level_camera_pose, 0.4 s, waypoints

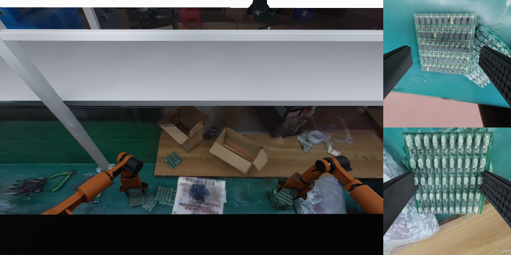R 484 947 301, -1 100 0, -85 -1 53, 69. L -297 1004 319, -3 99 -14, 99 5 13, 72. Base. Camera 1055, 0 79 61, 100 0 0
R621737325499600500415499553069 L426751330497599486599505513072 B500500500

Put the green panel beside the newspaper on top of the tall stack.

R621736325499600500415499553073
